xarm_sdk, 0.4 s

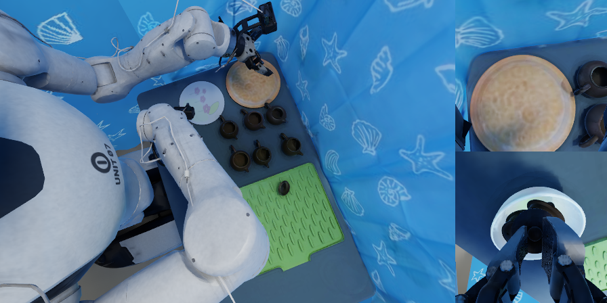R 238 62 88, 11 -9 -99, 91 -38 14, 12. L 562 243 212, 81 -13 -57, -14 -99 2, 120. Camera 297 -106 821, 7 17 -98, 94 -35 1
right.set_servo_cartesian([237.7, 62.2, 88.4, 172.2, 2.3, 67.1])
right.set_gripper_position(88)
left.set_servo_cartesian([562.0, 243.3, 211.9, 178.4, -55.2, -7.0])
left.set_gripper_position(850)

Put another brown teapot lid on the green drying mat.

right.set_servo_cartesian([241.2, 65.1, 119.3, 172.0, 1.9, 67.3])
right.set_gripper_position(0)
